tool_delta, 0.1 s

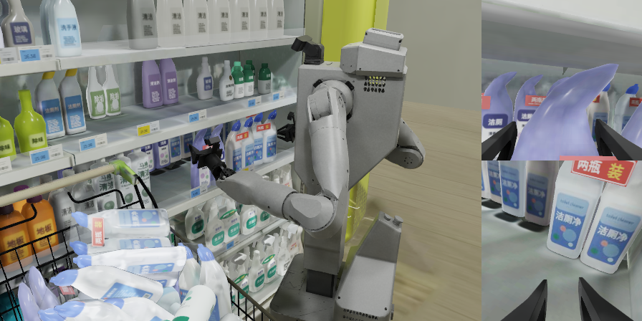R 183 604 2051, -92 18 36, 33 -18 93, 27. L -166 514 1593, -56 -42 71, 81 -8 59, 68. Camera 1031, 0 34 94, 100 0 0

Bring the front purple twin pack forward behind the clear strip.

R500500500 L481500490501493502462
